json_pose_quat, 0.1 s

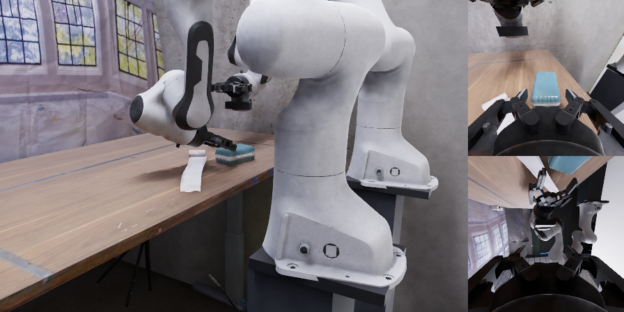R 481 -246 227, -14 99 1, -99 -14 0, 85. L 436 -187 60, -22 -88 -42, -97 24 0, 85. Camera -218 846 313, 50 -84 -23, -86 -51 0
{"right": {"position": [0.481, -0.246, 0.227], "rotation": [0.466, -0.531, 0.464, 0.535], "gripper": 0.085}, "left": {"position": [0.436, -0.187, 0.060], "rotation": [0.426, 0.520, -0.661, 0.333], "gripper": 0.085}}

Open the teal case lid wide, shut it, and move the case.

{"right": {"position": [0.481, -0.246, 0.226]}, "left": {"position": [0.435, -0.197, 0.051], "rotation": [0.423, 0.526, -0.657, 0.336]}}
